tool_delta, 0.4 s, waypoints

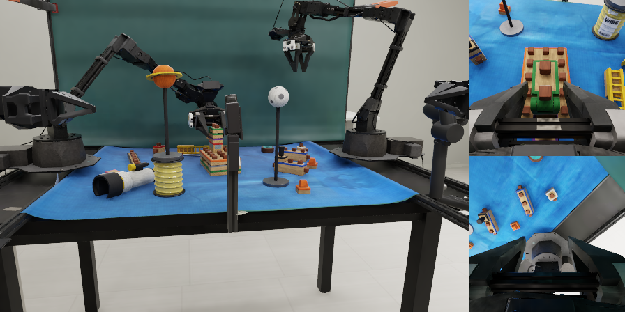R 236 -48 1228, 1 100 0, 66 -1 75, 53. L -62 164 1064, 26 48 -84, -95 -1 -30, 42. Camera 274, 0 22 98, 100 0 0

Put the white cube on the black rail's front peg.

R512505556501500482501 L504499453500498497501
